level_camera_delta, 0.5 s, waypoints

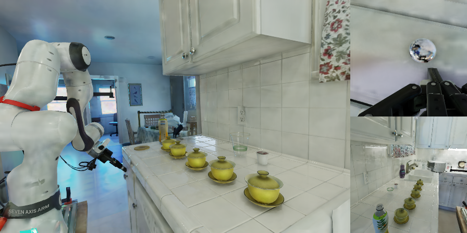R -312 381 958, 71 69 15, -43 26 86, 0. Camera 280, 0 9 100, 100 5 0

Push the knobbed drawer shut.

R515501508502499500501
